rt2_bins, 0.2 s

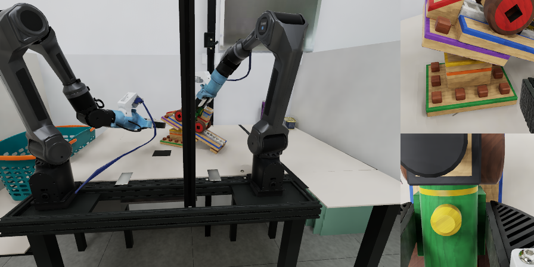R 310 -108 159, 30 50 -81, 87 -50 1, 45. L 273 65 119, 73 -63 -28, -65 -76 0, 94. Camera -494 -54 318, 95 -8 -31, -9 -100 0

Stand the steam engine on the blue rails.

0 123 119 123 128 128 129 255 128 128 128 128 128 128 0
